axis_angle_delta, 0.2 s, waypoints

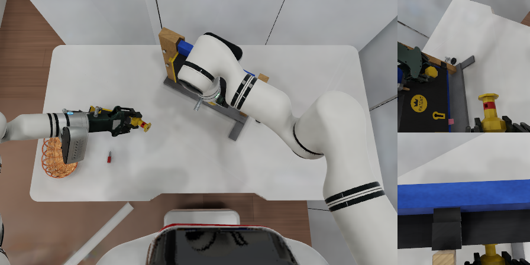R 430 -33 185, 23 -13 -96, -49 -87 0, 34. L 368 195 181, 24 -76 -61, -60 38 -71, 34. Camera 147 19 872, 25 -1 -97, -2 -100 1

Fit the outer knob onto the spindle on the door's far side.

right position: -1.5 -0.5 0.0; rotation: 0.00 0.02 1.00 8.0; gripper: 0.0
left position: 0.0 -0.1 -0.1; rotation: -0.40 -0.23 0.89 0.3; gripper: 0.0
